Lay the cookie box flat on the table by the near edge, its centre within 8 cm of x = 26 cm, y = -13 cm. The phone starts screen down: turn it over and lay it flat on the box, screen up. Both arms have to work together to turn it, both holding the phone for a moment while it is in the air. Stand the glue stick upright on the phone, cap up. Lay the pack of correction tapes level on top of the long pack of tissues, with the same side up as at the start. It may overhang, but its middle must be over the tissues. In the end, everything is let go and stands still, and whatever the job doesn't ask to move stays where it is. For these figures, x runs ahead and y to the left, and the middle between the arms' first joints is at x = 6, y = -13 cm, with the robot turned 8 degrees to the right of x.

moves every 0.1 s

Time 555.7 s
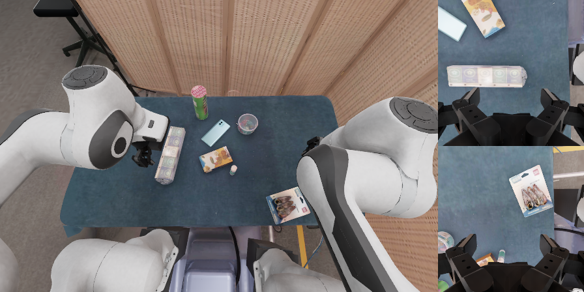C567 R567636285498600503486503401085e550554166 L446639303501600499483499401085e426553187

R492507507500498500460
R484514513500495500460
R474522521500492500462
R468528526499491500471
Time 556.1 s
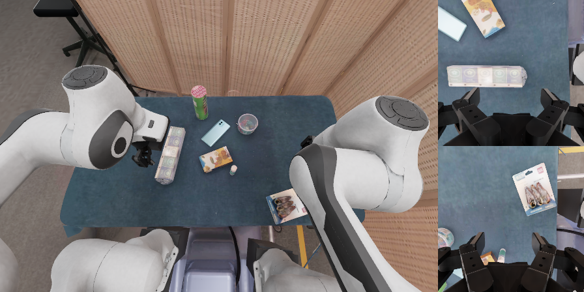C567 R565638287499600504489503401064e551553168 L446639303501600499483499401085e426553187

R466531527499490500480
R466532528499490500489
R466531529499491501500
R467529529499491501500
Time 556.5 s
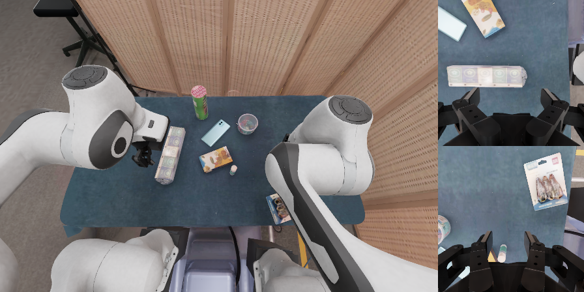C567 R554648295500600503500503400044e553548179 L446639303501600499483499401085e426553187

R467528530498491501500
R466529530498490501500
R467528530499490501500
R466529531499490501500
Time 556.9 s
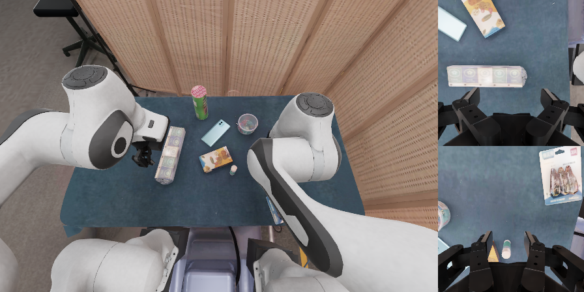C567 R545655303500600502509502400044e553546192 L446639303501600499483499401085e426553187

R466530531499489501500
R467529530499489501500
R466530531498489501500
R467531531498489501500
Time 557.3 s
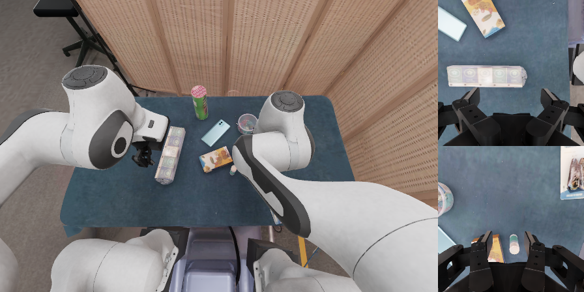C567 R535663310500600501518501402044e552545205 L446639303501600499483499401085e426553187

R468530532499489501500
R468531532499489500500
R468531532499489500500
R469531532499489499500
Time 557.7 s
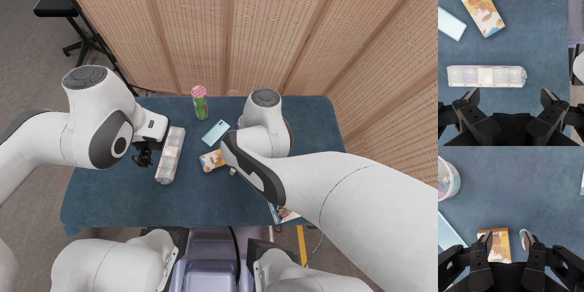C567 R526670318499600500527501404044e550547219 L446639303501600499483499401085e426553187

R471531530499489499500
R475530527500490499500
R479528524500491500500
R482524520500492500500
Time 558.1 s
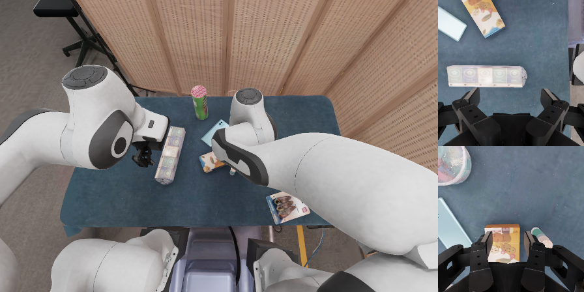C567 R518678324500600500535500406044e549550230 L446639303501600499483499401085e426553187

R487518516500494500500
R491516513500495500500
R494515510501496500500
R496514508501497499500
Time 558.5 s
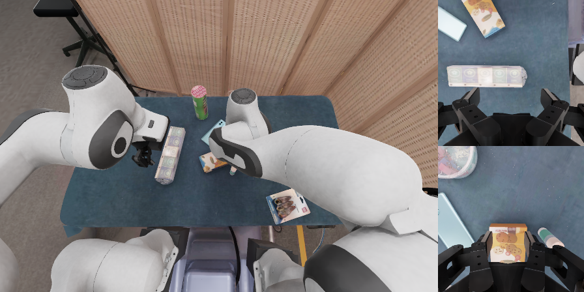C567 R516682327499600499537499407044e548552235 L446639303501600499483499401085e426553187

R496514506501497499500
R496514505
R496513506
R496513506
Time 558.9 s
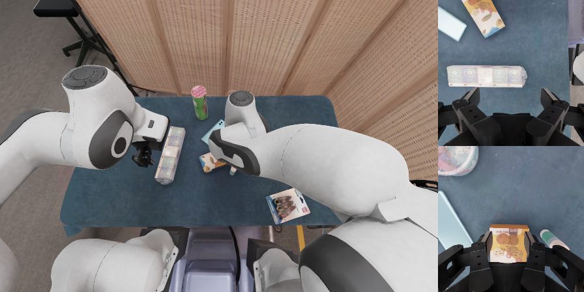C567 R515685327500600499539499408044e548553238 L446639303501600499483499401085e426553187

R497511505
R498508505
R499506504
R499504504
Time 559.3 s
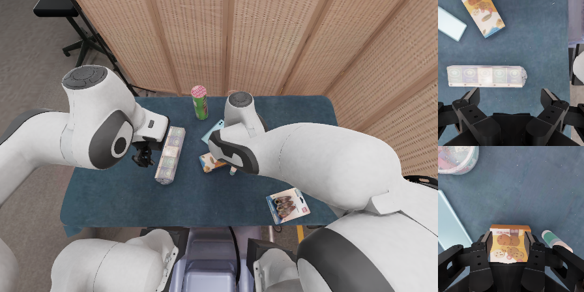C567 R515687328500600499539499408044e547554239 L446639303501600499483499401085e426553187

R499503504
R499503504
R499504503
R500503502
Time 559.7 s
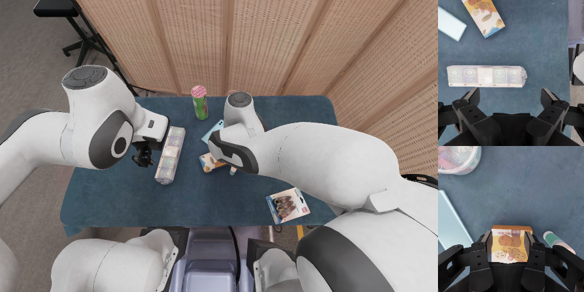C567 R515687329500600500540500408044e547554240 L446639303501600499483499401085e426553187

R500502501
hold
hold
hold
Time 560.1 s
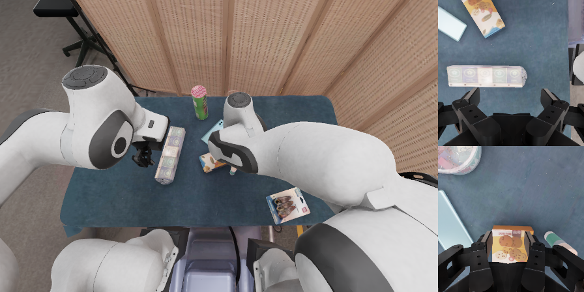C567 R514688329500600500540500408044e547555241 L446639303501600499483499401085e426553187

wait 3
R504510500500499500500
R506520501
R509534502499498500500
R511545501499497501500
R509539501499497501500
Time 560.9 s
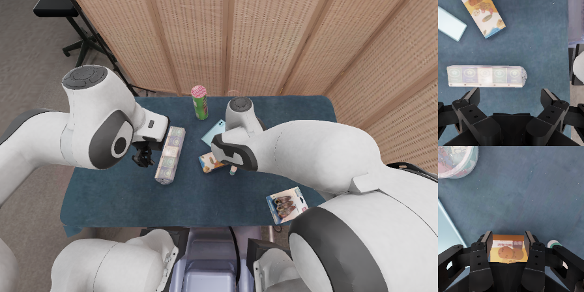C567 R517696330500600500540500408044e547558245 L446639303501600499483499401085e426553187

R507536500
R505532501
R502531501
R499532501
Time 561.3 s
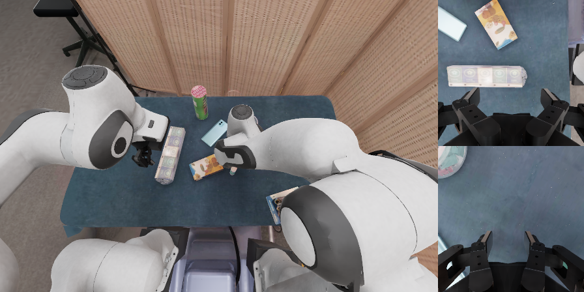C567 R518706329500600500541500409044e547562251 L446639303501600499483499401085e426553187

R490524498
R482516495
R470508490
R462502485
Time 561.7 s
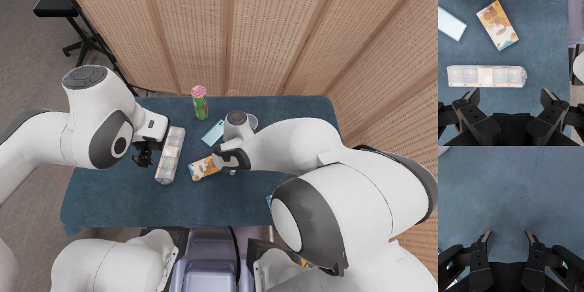C567 R513711327500600499542499409044e544565254 L446639303501600499483499401085e426553187

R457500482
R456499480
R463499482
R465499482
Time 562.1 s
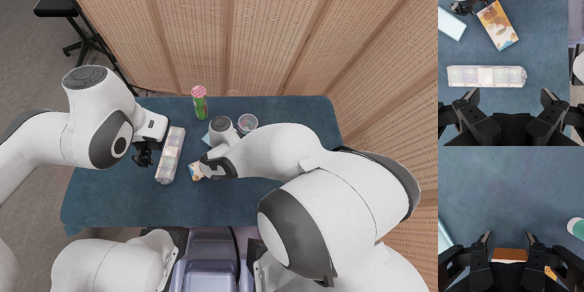C567 R500711322500600499543499410044e539565253 L446639303501600499483499401085e426553187

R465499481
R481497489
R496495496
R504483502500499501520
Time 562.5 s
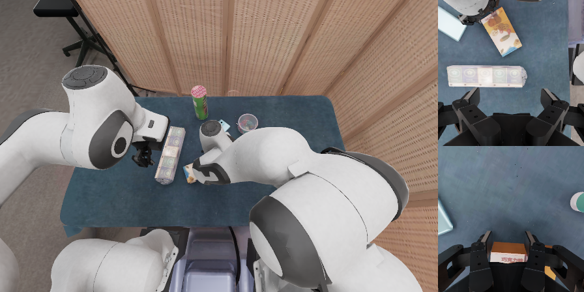C567 R493711319500600500543500410046e536564252 L446639303501600499483499401085e426553187

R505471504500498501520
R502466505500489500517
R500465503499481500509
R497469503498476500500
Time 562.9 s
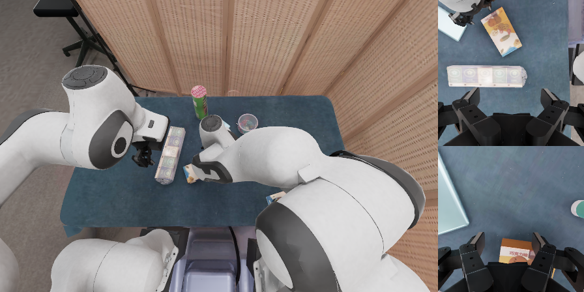C567 R493704322499600502551502414064e538562250 L446639303501600499483499401085e426553187

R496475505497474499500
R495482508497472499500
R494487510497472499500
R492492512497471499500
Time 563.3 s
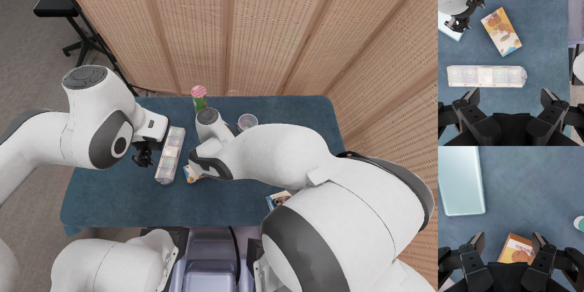C567 R490699325500600502571502429064e539562249 L446639303501600499483499401085e426553187

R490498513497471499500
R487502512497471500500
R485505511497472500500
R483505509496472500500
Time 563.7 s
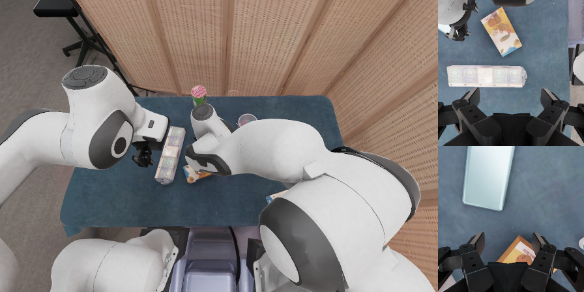C567 R486699329500600503587501451064e539564252 L446639303501600499483499401085e426553187

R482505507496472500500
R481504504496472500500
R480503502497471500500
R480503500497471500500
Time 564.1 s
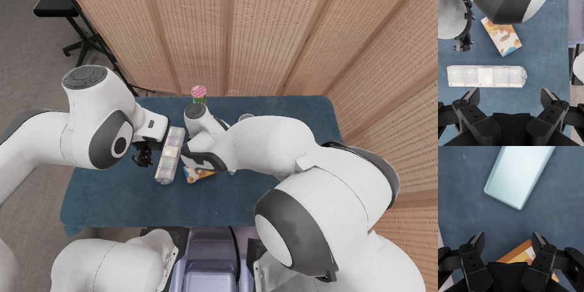C567 R480700330500600502597501476064e538567255 L446639303501600499483499401085e426553187

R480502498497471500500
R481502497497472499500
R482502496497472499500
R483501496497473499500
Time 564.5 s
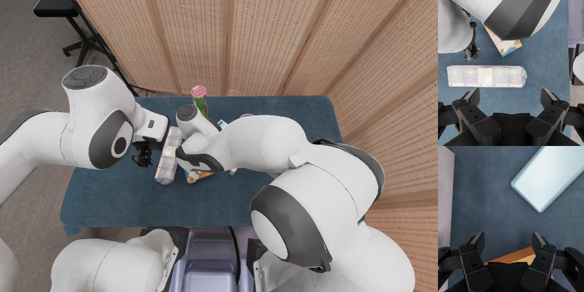C567 R475701330500600502600500499064e537569257 L446639303501600499483499401085e426553187

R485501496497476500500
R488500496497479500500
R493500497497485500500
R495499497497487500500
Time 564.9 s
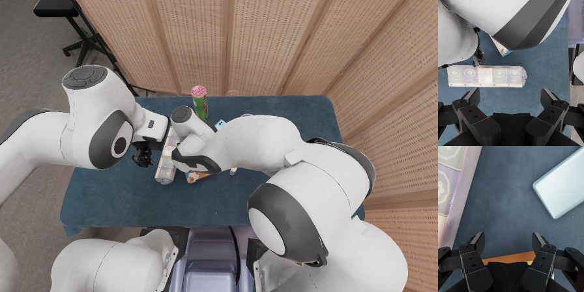C567 R470702329500600502598500520064e536570258 L446639303501600499483499401085e426553187

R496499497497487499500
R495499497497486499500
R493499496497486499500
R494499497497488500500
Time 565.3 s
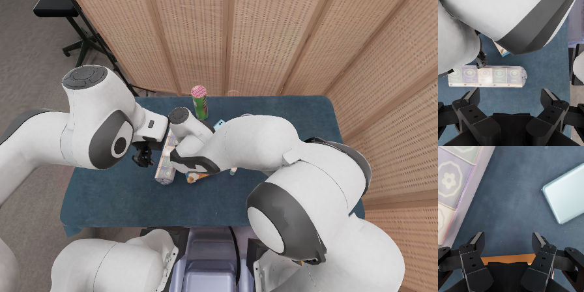C567 R468702328500600503595499531064e535571259 L446639303501600499483499401085e426553187

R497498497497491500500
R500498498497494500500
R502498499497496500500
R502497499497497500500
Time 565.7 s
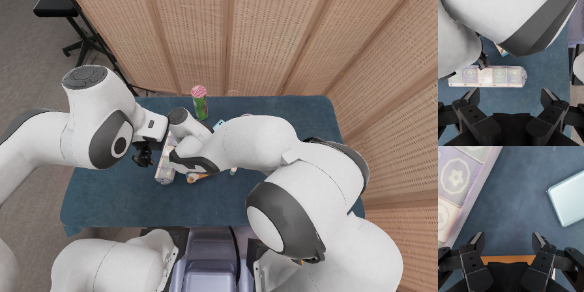C567 R467703328500600502594499534064e535572259 L446639303501600499483499401085e426553187

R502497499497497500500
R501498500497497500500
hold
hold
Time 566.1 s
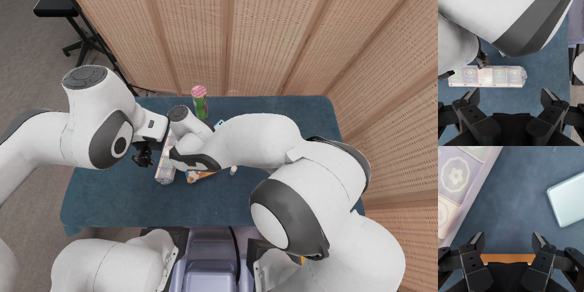C567 R467702328500600500593500537064e536572260 L446639303501600499483499401085e426553187

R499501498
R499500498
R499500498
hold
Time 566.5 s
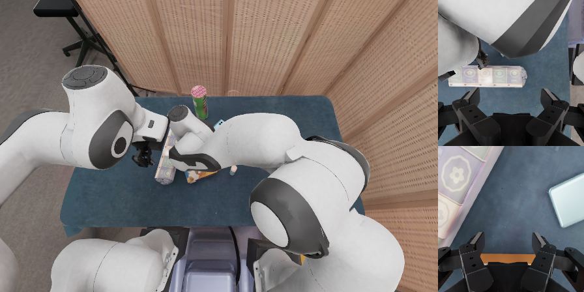C567 R467702327500600499593500537064e537572261 L446639303501600499483499401085e426553187

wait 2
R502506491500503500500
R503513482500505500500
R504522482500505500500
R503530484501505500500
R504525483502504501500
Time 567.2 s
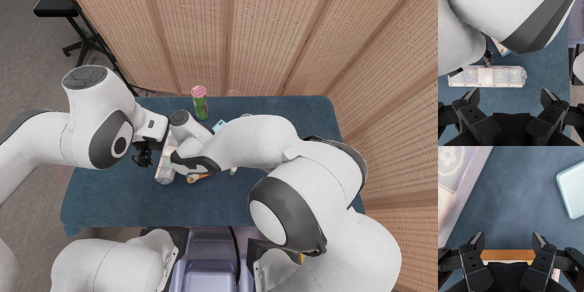C567 R468706323501600497593500536064e536573261 L446639303501600499483499401085e426553187

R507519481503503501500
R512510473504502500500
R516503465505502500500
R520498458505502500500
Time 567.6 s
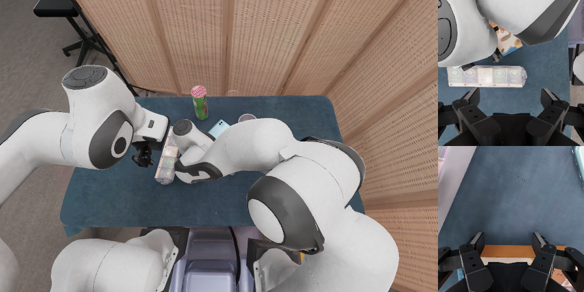C567 R469713315499600496594502535064e536573261 L446639303501600499483499401085e426553187

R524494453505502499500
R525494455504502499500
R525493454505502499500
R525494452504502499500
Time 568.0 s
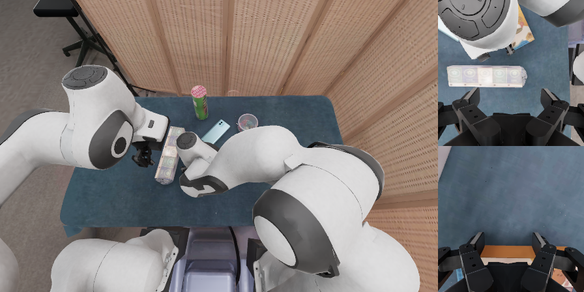C567 R473713304500600496594502535065e537567256 L446639303501600499483499401085e426553187

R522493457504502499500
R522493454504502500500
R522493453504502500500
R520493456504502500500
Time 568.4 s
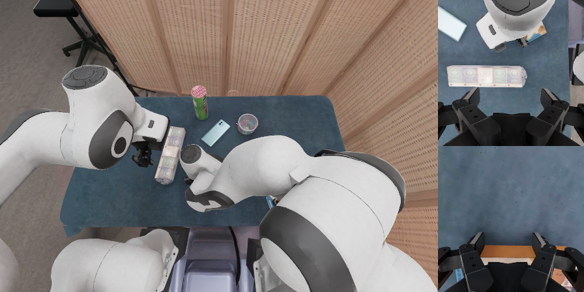C567 R478713293500600496594501535065e538563251 L446639303501600499483499401085e426553187

R521493455504502500500
R500500500500500500500
R500500500
R496500511
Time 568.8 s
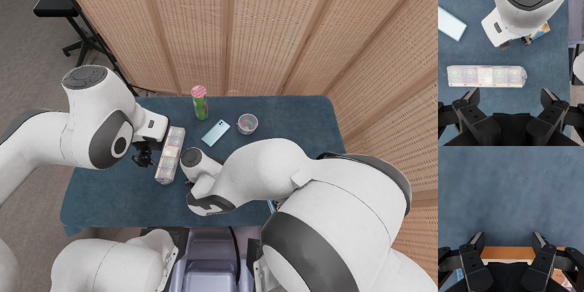C567 R478712291501600496594501535065e538562250 L446639303501600499483499401085e426553187

R497500508
R498501505
R500502502
R501502501
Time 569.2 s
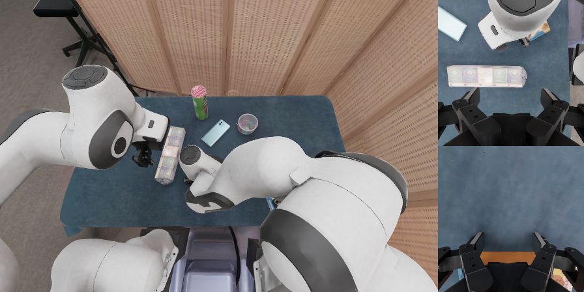C567 R477712293501600496594501535065e537563250 L446639303501600499483499401085e426553187

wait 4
R503497497502501500500
R504493493504502501500
R507493486504502501500
R511493479504502501500
R513493474504502501500
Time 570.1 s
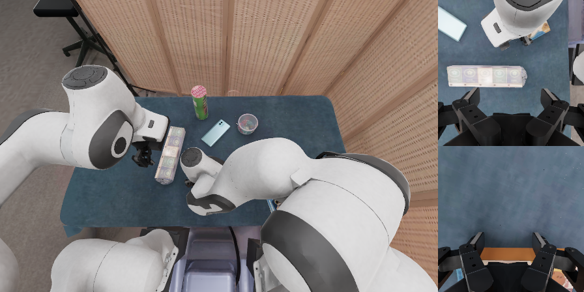C567 R478713290500600496594501535065e538562249 L446639303501600499483499401085e426553187

R515493472504502500500
R515493471504502500500
R515493470504502500500
R509489484504502501500
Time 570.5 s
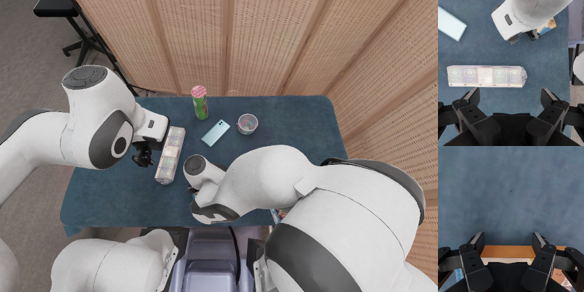C567 R482713284501600496594501535065e538560246 L446639303501600499483499401085e426553187

R503485498504502501500
R500468503504502501500
R499454502503502501500
R502441499503501500500
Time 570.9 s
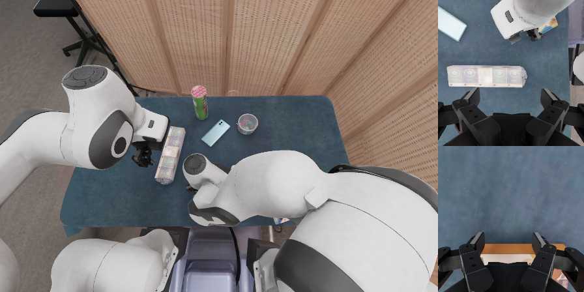C567 R480706284498600496594503534065e540556241 L446639303501600499483499401085e426553187

R507433497503500499500
R512433495504500498500
R515435494505499497500
R516455494505499497500
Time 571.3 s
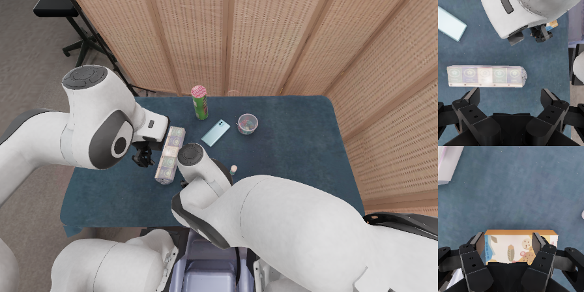C567 R478688285497600496594504534065e541549225 L446639303501600499483499401085e426553187

R516473494505500497500
R515489495503500497500
R514497495502500498500
R511500496
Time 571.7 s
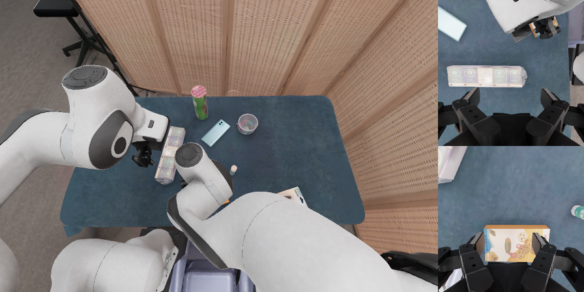C567 R480684284499600498594502534065e541547217 L446639303501600499483499401085e426553187

R509499497
R507498498
R504497499
R502497500
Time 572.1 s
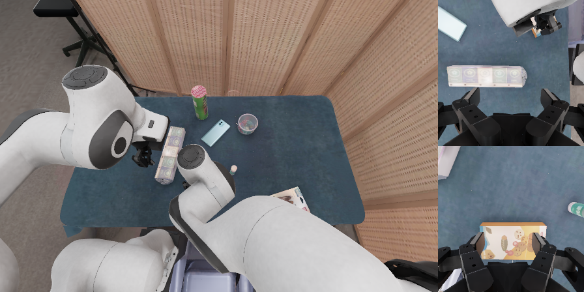C567 R482684283500600498594501534065e541547215 L446639303501600499483499401085e426553187

R500498500
hold
hold
R498501501
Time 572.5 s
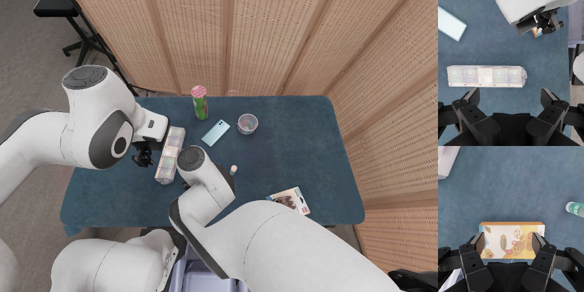C567 R483683283500600499594500534065e541547213 L446639303501600499483499401085e426553187

R498501501
R498502501
R498502501
R499502501
R499502501
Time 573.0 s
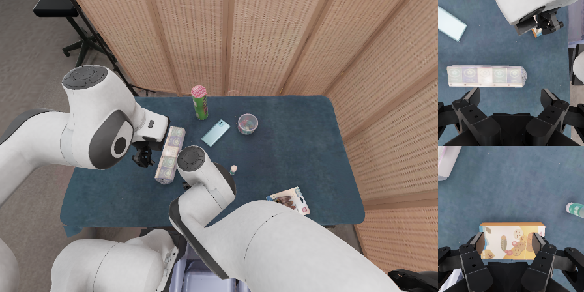C567 R482683283500600500594500534065e541547213 L446639303501600499483499401085e426553187

hold
hold
hold
hold
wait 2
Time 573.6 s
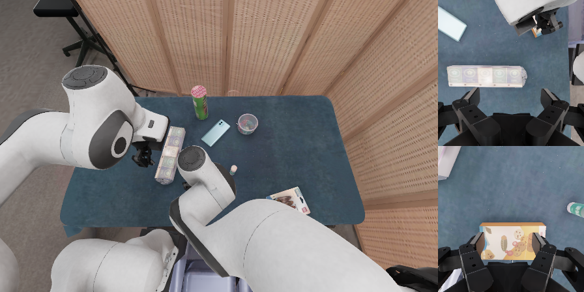C567 R482683283499600499594501534065e541547214 L446639303501600499483499401085e426553187

hold
hold
hold
R504495503499502506521 L511508507500496500500
R508492506498503513521 L521515514500492500500
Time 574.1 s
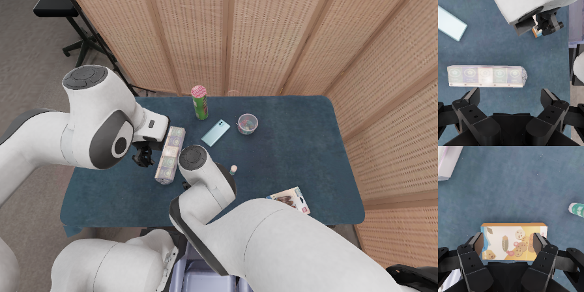C567 R482683283496600498594505533072e542547214 L446639304501600500484500401085e427553188

R511492506499504513518 L523517515500491500500
R516490505500504512509 L529522519499489500500
R516490501500503512500 L532525523498488500500
R514488499500503513500 L536527527499486499500
